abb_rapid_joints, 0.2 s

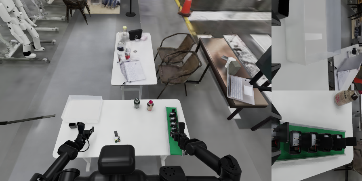R joints -51 -93 88 -116 -97 11 -24, 405 -438 129, 63 -2 -78, -4 -100 -1, 56. L joints 7 49 -20 -106 53 18 22, 490 306 90, 85 -8 -51, -10 -100 0, 70. Camera -62 -56 1307, 62 -4 -78, -3 -100 3
T_ROB_R: MoveAbsJ [-51.0,-92.7,87.8,-115.5,-96.8,11.1,-23.7], vmax, fine, tool0;
T_ROB_R: g_MoveTo 55.5;
T_ROB_L: MoveAbsJ [6.8,49.4,-20.0,-106.3,53.0,18.1,21.7], vmax, fine, tool0;
T_ROB_L: g_MoveTo 69.7;

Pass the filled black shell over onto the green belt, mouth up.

T_ROB_R: MoveAbsJ [-50.6,-92.1,88.5,-114.1,-98.6,9.5,-25.2], vmax, fine, tool0;
T_ROB_R: g_MoveTo 14.7;
T_ROB_L: MoveAbsJ [6.7,48.3,-19.3,-105.2,53.7,18.3,23.8], vmax, fine, tool0;
T_ROB_L: g_MoveTo 70.5;
